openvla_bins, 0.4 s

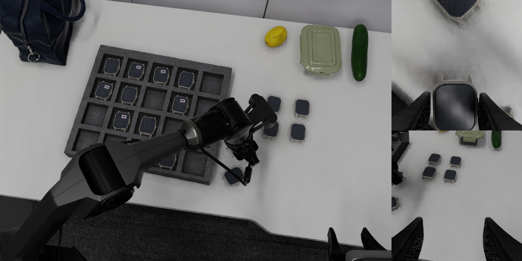R 265 184 674, 3 -59 81, 100 -1 -4, 47. L 107 33 930, 18 25 95, 52 80 -30, 37. Camera 936, 0 -36 -93

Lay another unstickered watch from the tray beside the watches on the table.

128 128 128 128 128 128 123 128 133 143 128 128 128 71
